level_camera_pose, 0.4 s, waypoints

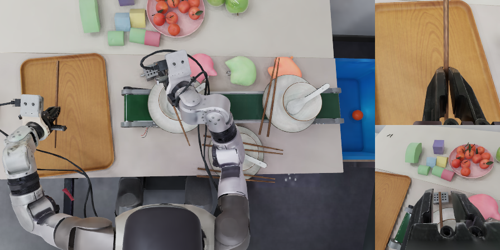R -2 703 231, -36 59 72, 93 15 34, 21. L -307 837 143, 18 75 64, 98 -16 -9, 5. Camera 934, 8 99 12, 100 -8 0
R499676308464559572593515534021 L423709286518575564598484491005

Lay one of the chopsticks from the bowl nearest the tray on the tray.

R499683306473574562593503537023 L404718275499586552599495509000
